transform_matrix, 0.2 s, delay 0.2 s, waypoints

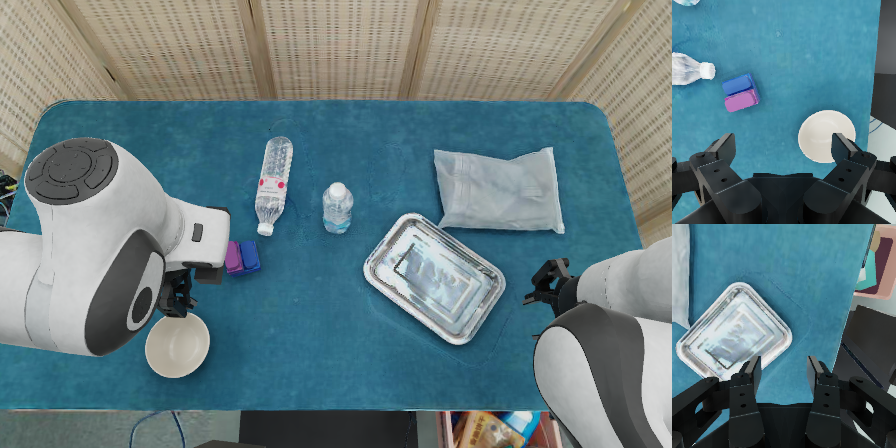R 352 -263 258, 3 8 -100, -97 -26 -5, 42. L 366 246 245, 0 2 -100, -100 -7 0, 85. Camera 226 14 867, 36 4 -93, 11 -99 0
right matrix: 0.260 -0.965 0.035 0.352 -0.963 -0.257 0.078 -0.263 -0.067 -0.054 -0.996 0.258; gripper: 0.042
left matrix: 0.070 -0.998 0.004 0.366 -0.997 -0.070 0.020 0.246 -0.020 -0.005 -1.000 0.245; gripper: 0.085

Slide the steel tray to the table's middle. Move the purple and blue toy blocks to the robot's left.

right matrix: 0.677 -0.736 0.008 0.382 -0.710 -0.651 0.269 -0.277 -0.193 -0.188 -0.963 0.144
left matrix: 0.293 -0.956 0.000 0.439 -0.956 -0.293 0.002 0.239 -0.002 -0.001 -1.000 0.131
